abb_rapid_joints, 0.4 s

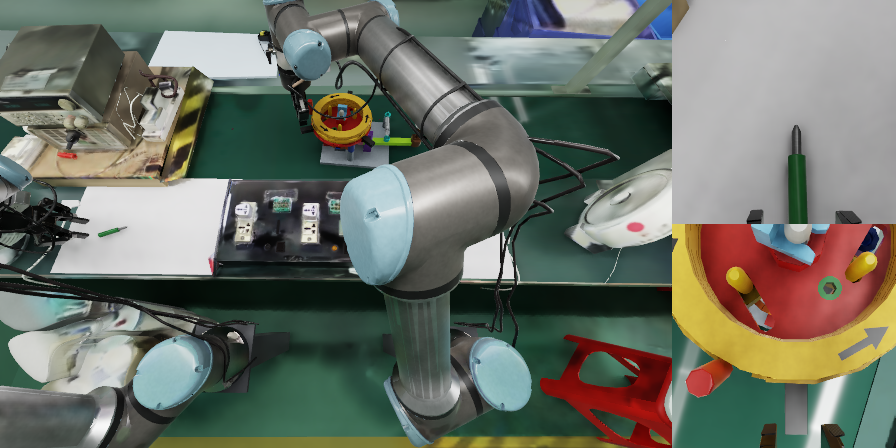R joints 113 -51 58 -98 -90 -85, 648 107 182, 0 1 -100, -96 -30 0, 28. L joints 138 -65 100 -114 -110 -61, 339 745 63, 13 -36 -92, -94 -35 0, 44. Camera 76 1 753, 38 0 -93, 1 -100 0
T_ROB_R: MoveAbsJ [112.6,-51.3,58.4,-97.5,-89.5,-84.8], vmax, fine, tool0;
T_ROB_R: g_MoveTo 27.8;
T_ROB_L: MoveAbsJ [138.0,-65.1,99.5,-113.6,-109.8,-60.6], vmax, fine, tool0;
T_ROB_L: g_MoveTo 43.9;

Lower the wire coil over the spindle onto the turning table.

T_ROB_R: MoveAbsJ [112.6,-50.5,61.3,-101.1,-89.5,-85.2], vmax, fine, tool0;
T_ROB_R: g_MoveTo 25.9;
T_ROB_L: g_MoveTo 44.4;
